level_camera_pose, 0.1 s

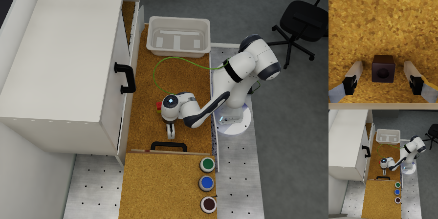R 42 1337 540, 0 100 0, -9 0 100, 71. Camera 1357, 1 90 44, 100 -1 0
R510834385500600500491500600071

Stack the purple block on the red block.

R510834385500600500491500600031
